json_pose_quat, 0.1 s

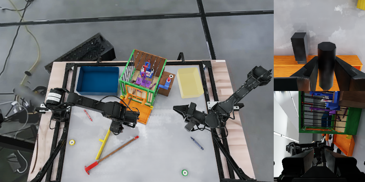R -11 -190 191, 43 89 -15, 1 -17 -98, 26. L -23 92 53, 16 -7 -98, 37 93 0, 20. Camera -277 -1 1026, 40 1 -92, -1 -100 -1
{"right": {"position": [-0.011, -0.190, 0.191], "rotation": [0.628, -0.747, 0.137, -0.171], "gripper": 0.026}, "left": {"position": [-0.023, 0.092, 0.053], "rotation": [0.086, 0.190, 0.978, -0.019], "gripper": 0.020}}

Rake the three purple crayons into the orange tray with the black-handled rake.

{"left": {"position": [-0.052, 0.105, 0.052], "rotation": [0.091, 0.186, 0.978, -0.019], "gripper": 0.000}}
